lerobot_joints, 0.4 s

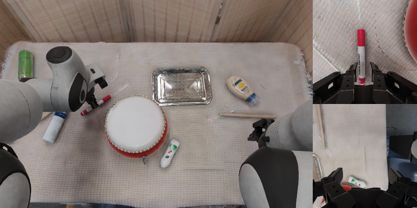R joints 0 -41 0 -154 1 112 45, 326 -249 309, -1 1 -100, -100 2 1, 85. L joints 3 25 -1 -124 0 148 9, 565 269 57, 0 0 -100, -79 -61 0, 23. Camera 224 -11 873, 39 3 -92, 4 -100 -1
{"right_j1.pos": -0.3, "right_j2.pos": -41.2, "right_j3.pos": -0.3, "right_j4.pos": -153.6, "right_j5.pos": 0.7, "right_j6.pos": 111.8, "right_j7.pos": 45.2, "right_grip.pos": 100, "left_j1.pos": 2.9, "left_j2.pos": 24.5, "left_j3.pos": -1.0, "left_j4.pos": -124.0, "left_j5.pos": 0.5, "left_j6.pos": 148.4, "left_j7.pos": 9.1, "left_grip.pos": 27}

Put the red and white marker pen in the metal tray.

{"right_j1.pos": -0.3, "right_j2.pos": -41.2, "right_j3.pos": -0.3, "right_j4.pos": -153.6, "right_j5.pos": 0.7, "right_j6.pos": 111.8, "right_j7.pos": 45.2, "right_grip.pos": 100, "left_j1.pos": 3.0, "left_j2.pos": 28.5, "left_j3.pos": -0.6, "left_j4.pos": -122.4, "left_j5.pos": 0.3, "left_j6.pos": 150.8, "left_j7.pos": 8.9, "left_grip.pos": 47}
